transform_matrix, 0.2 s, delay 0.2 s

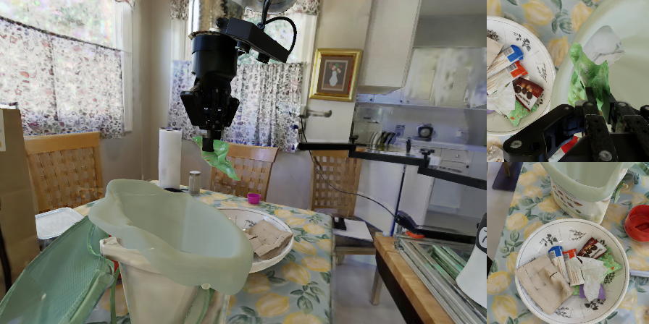R 542 43 342, -4 4 -100, 36 93 3, 14. Camera 419 466 408, 15 -97 -21, -98 -17 8
matrix: -0.930 0.365 -0.040 0.542 0.363 0.931 0.045 0.043 0.054 0.027 -0.998 0.342; gripper: 0.014

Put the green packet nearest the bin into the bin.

matrix: -0.938 0.347 -0.005 0.573 0.347 0.938 -0.001 0.085 0.004 -0.003 -1.000 0.324; gripper: 0.000
